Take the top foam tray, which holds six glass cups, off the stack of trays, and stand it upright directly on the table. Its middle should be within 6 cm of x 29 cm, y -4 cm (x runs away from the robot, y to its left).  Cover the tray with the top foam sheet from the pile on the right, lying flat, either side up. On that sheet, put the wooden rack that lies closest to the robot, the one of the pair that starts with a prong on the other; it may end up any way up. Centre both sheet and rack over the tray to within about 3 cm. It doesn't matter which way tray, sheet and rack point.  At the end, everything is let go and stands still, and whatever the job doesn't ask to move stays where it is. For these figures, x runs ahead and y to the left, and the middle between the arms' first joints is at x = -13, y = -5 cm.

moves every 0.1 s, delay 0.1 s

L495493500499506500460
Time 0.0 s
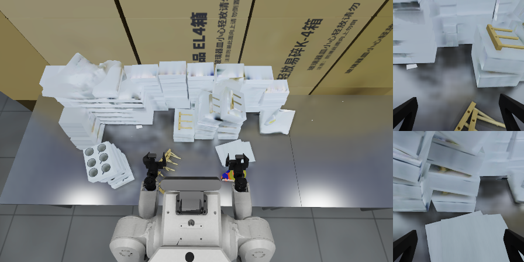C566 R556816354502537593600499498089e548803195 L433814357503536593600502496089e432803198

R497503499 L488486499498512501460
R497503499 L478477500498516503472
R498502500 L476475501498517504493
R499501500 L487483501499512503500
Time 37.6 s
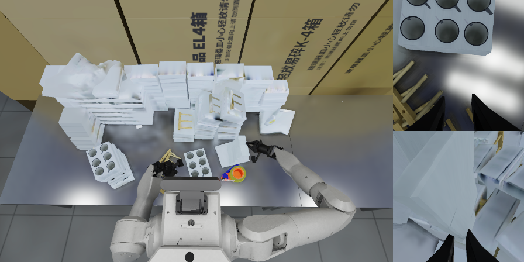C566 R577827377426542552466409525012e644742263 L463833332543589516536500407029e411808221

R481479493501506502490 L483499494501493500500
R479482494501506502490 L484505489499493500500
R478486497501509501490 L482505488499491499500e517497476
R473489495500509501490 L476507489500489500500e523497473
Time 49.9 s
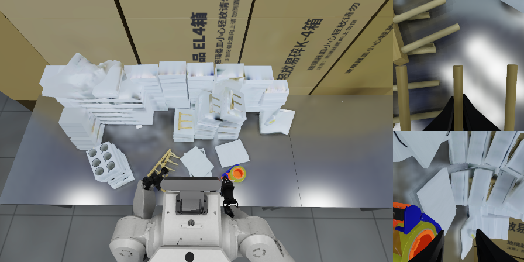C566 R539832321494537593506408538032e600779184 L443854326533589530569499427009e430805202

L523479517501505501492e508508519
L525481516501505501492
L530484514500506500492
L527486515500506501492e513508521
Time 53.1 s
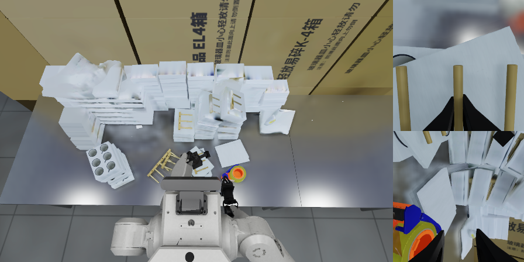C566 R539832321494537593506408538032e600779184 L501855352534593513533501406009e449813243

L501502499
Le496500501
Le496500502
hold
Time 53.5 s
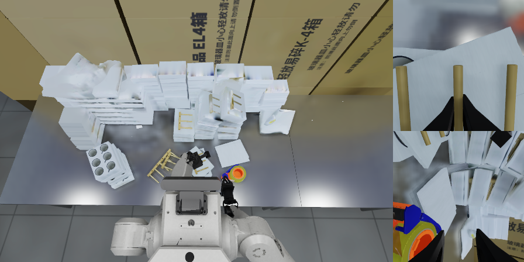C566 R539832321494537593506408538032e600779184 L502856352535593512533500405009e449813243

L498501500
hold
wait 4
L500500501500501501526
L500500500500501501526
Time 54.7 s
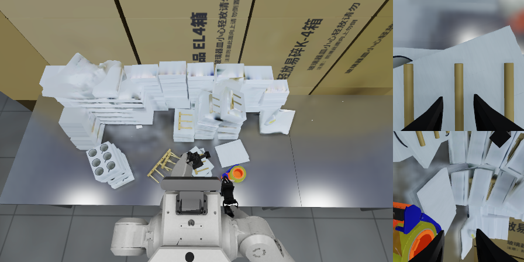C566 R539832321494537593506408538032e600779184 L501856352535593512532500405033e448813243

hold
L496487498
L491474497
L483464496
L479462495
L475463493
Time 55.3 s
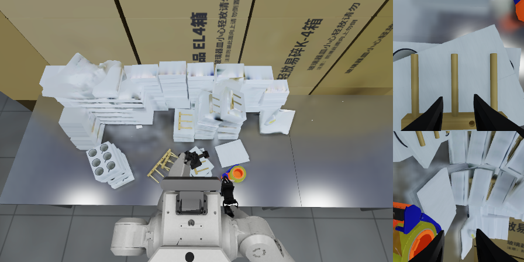C566 R539832321494537593506408538032e600779184 L498846350535593511532499405033e444813243

L473465493
L475470493e488500496
L478474493e493500496
L490485495
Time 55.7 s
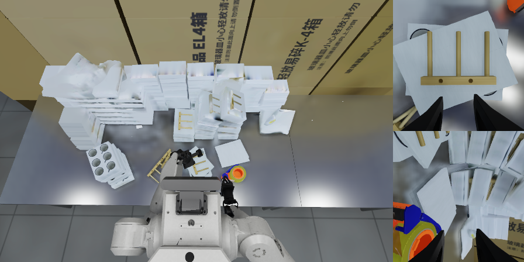C566 R539832321494537593506408538032e600779184 L486832347533593513534500406033e437813243

L500495496
hold
hold
hold
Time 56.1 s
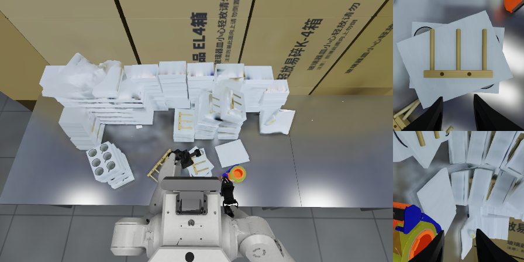C566 R539832321494537593506408538032e600779184 L486830347535593513533500406033e437813242

hold
hold
hold
hold
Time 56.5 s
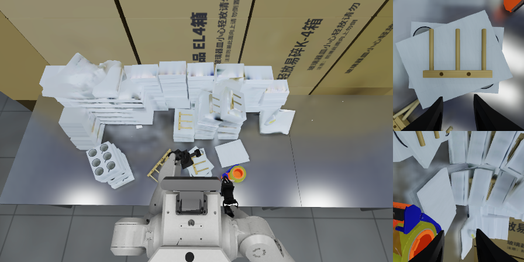C566 R539832321494537593506408538032e600779184 L486830346535593512533500406033e437813242

hold
hold
hold
hold
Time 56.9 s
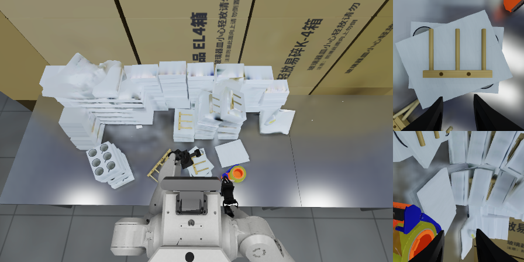C566 R539832321494537593506408538032e600779184 L486830346535593512533500406033e437813242

hold
hold
hold
hold
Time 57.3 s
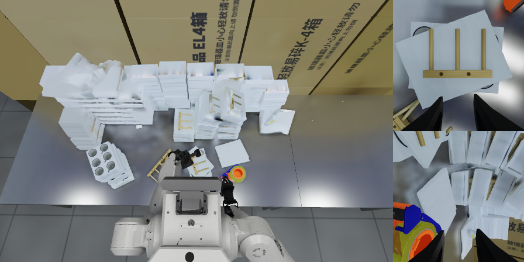C566 R539832321494537593506408538032e600779184 L486830346535593512533500406033e437813242

done
